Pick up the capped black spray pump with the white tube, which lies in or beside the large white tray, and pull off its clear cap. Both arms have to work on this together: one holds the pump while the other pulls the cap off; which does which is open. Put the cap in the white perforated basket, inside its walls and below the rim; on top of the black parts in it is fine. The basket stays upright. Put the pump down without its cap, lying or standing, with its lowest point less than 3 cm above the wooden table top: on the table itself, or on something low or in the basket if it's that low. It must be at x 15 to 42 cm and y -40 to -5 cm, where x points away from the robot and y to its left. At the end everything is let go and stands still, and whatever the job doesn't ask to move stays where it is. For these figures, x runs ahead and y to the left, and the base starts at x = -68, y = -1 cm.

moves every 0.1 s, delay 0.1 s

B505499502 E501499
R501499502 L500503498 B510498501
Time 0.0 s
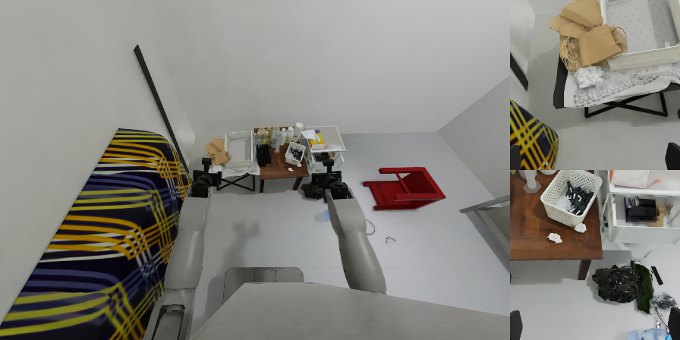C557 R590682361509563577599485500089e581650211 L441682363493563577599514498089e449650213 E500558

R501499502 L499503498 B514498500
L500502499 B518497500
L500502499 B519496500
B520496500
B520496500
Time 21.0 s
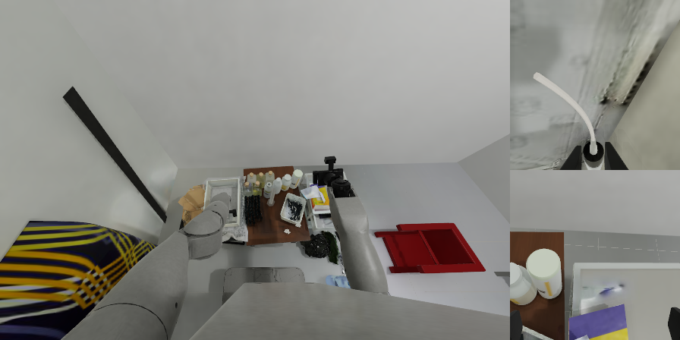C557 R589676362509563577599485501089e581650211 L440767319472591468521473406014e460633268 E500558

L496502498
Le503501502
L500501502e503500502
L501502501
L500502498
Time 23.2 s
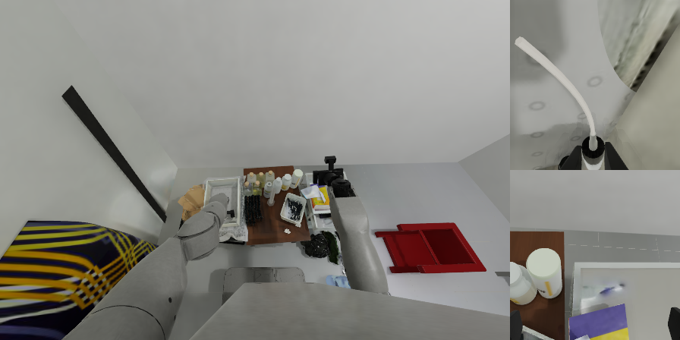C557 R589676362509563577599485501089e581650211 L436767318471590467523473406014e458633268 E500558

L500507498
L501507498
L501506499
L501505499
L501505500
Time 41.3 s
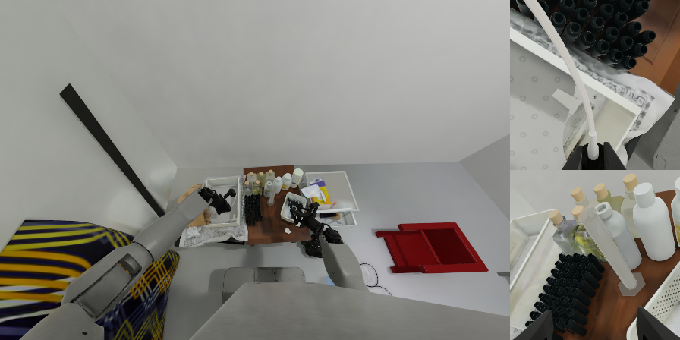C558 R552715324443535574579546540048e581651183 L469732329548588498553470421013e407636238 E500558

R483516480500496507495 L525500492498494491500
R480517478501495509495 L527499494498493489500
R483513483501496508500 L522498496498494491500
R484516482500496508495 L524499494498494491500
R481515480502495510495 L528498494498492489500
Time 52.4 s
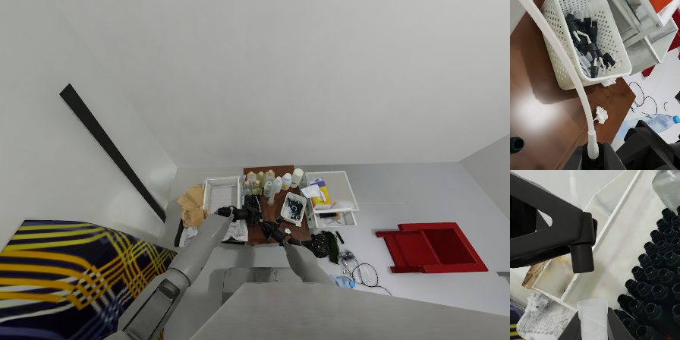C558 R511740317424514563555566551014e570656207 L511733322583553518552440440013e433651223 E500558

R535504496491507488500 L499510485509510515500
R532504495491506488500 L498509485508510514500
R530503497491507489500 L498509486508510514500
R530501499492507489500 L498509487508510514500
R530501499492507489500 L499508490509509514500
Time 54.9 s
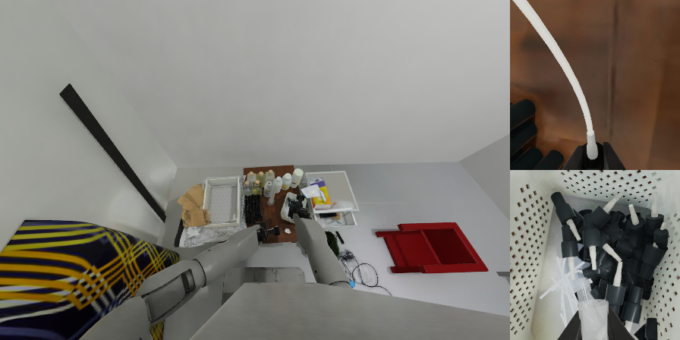C558 R564755339506587548598504479014e568656217 L514764307514595529508528404012e438651234 E500558

R506499507498501496500 L502501503503503504500
R504499505 L502500504502502502500e507500498
R501498502 L501499503e505500496
L501498501
L501499498
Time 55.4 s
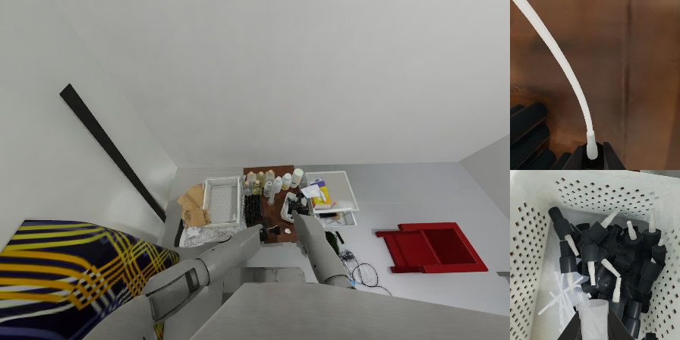C558 R566755341510588547598501478014e568656220 L514764310511594532505532405012e440651234 E500558

L501499496
L501499497
L501498498
L501498500
L501498500
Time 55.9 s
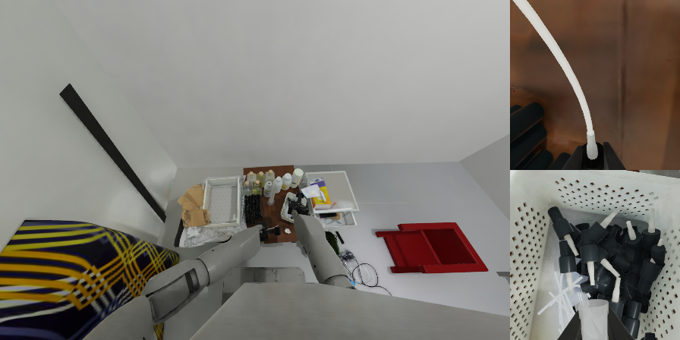C558 R566755341510588547598501478014e568656220 L514765309511594532505531405012e440651234 E500558

L501498500
L500498500
L499498500
L499498500
L499498500
L500498500
L500498500
L499498500
L500498500
L500498500
L500498500
L500498500
L500498500
hold
L500498500
L500498500
L500498500
R501505502499501500500 L500503502
R503512504 L501508504
R503508505 L501506504
R502505507 L503503504501500500500
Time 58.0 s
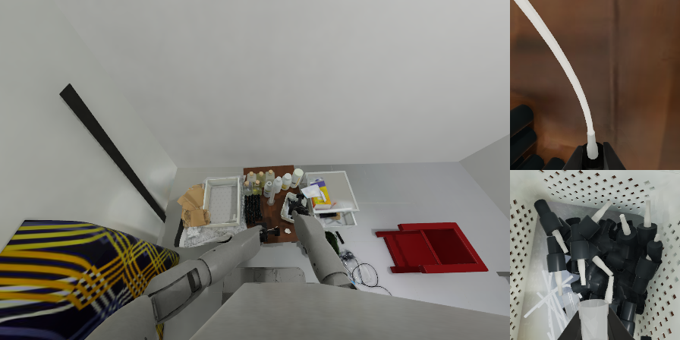C558 R568759340511589544597499477014e568656223 L514768308510595530504530405012e442652234 E500558

R502506506 L503504505
R502507505 L503505505
R501503503 L502501505
R500502503 L502499507
R500503504e506497508 L502500508
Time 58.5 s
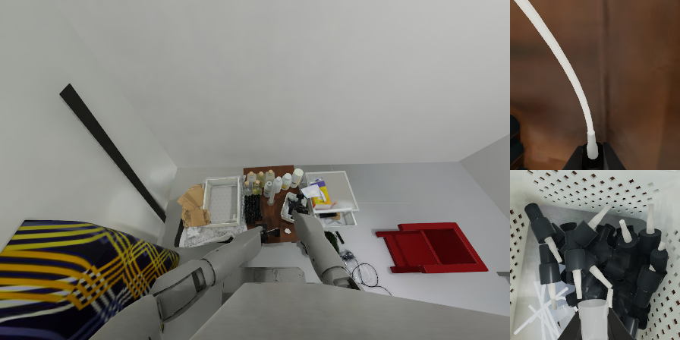C558 R568762342511589545597500477014e568655227 L515771308510595530504530405012e445652234 E500558

R501504505e507497510 L502501507
R504504505 L502501506
R506503505 L503501506501500501500
R503501503 L502499506
R500499502 L502496506
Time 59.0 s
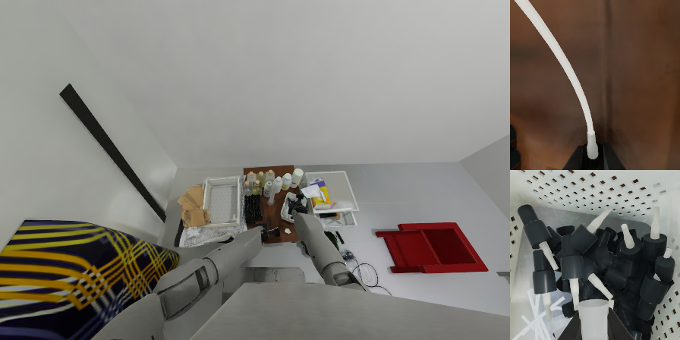C558 R569765344511588545597499477014e569655230 L515774309510595530504530405012e447653235 E500558

R499498502 L501495506
R499498501 L501496505
R499498501 L500496505
R499498500 L501496505
R499498500 L501497503
R500498501 L501497502
R500498500 L501498500
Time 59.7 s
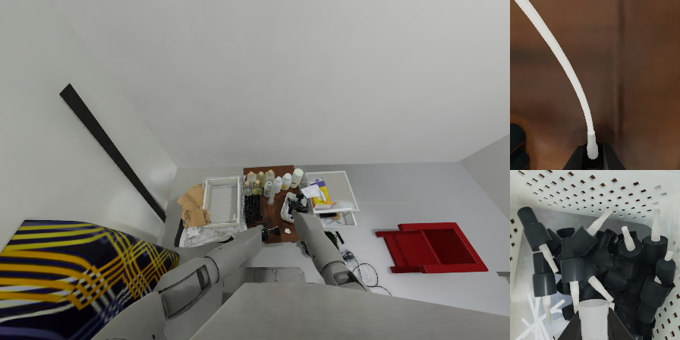C558 R569765344511588546597500477014e569655230 L515773311510594531504531405012e448652236 E500558

R500498500 L500498500
R500498500 L500498500
R500498500 L500498500
R500498500 L500498500
R500498500 L500498500
R500498500 L500498500
R500498500 L500498500
R500497500 L500498500
R500498500 L500498500
R501498500 L500498500
R501498500 L500498500
R500498500 L500498500
R500498500 L500498500
R500498500 L500498500
R500498500 L500498500
R500498500 L500498500
R500498500500501500514 L500498500500500500516
R500498500500500500514 L500498500500500499516
R499498500500500500510 L500498500500500500510
R500498500 L499498499
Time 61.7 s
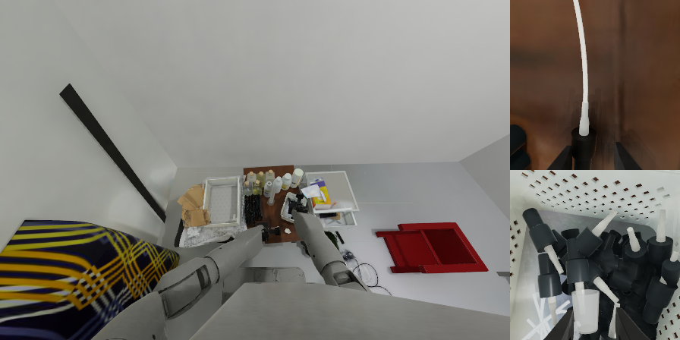C558 R568765344510588546597501477026e569655230 L515773311510594531504531405027e448652236 E500558

R501498500 L499498500
R500498500
R500498500
R497490496 L499488497
R494481492 L498478493
R487471484 L495464488
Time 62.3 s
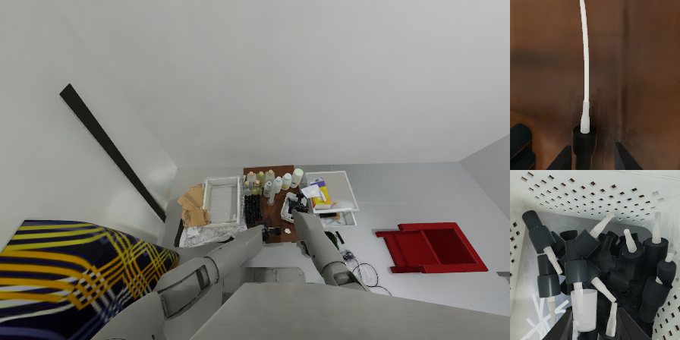C558 R569763344511588546597499477027e569655228 L516770311510594532504532405027e446652236 E500558

R485470472 L488458482
R484480464 L484462478
R483489462 L485467479
R485494465 L487470482
R490496476 L492480488e484495484
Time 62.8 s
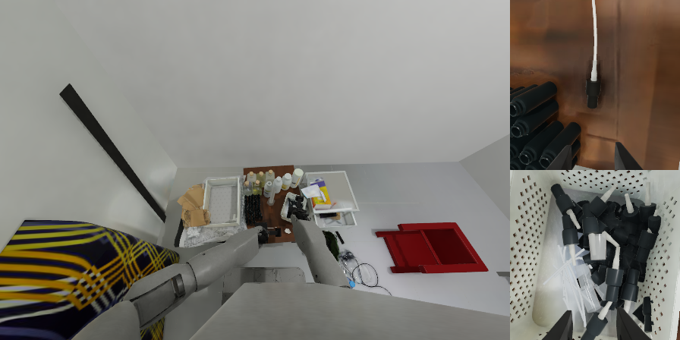C558 R563752331512588546597499476027e568656211 L512750304510594533504532406027e429649230 E500558

R491496481e505497483 L493484490e489497484
R493494485e506497485 L494486487
R493493487 L499484485
R499495488 L496488489
R499498487 L494491493
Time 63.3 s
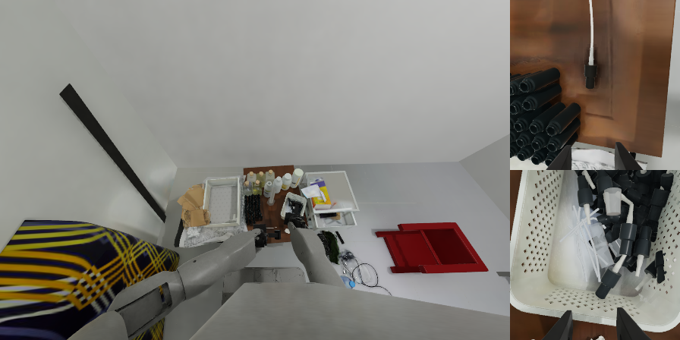C558 R558750324511588546597500477027e569656202 L510743301510594533504533406027e424648226 E500558

R498498489 L495492493e496498488
R498497492 L497492494e498499486
R498496493 L498493491
R498496493e506497494 L500494489
R497497492e507497494 L498493492
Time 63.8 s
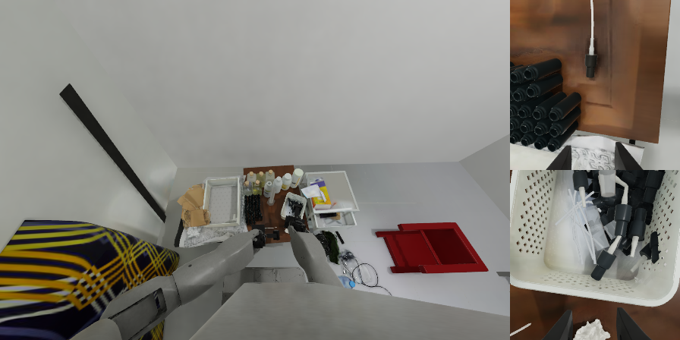C558 R558750320511588546597500476027e569655199 L509739299511594533504533406027e422647222 E500558

R499498495 L496496496e499498491
R502498498 L497498497e501499492
R501497500 L500500495
R500497500 L502500495
R500498500 L501499497
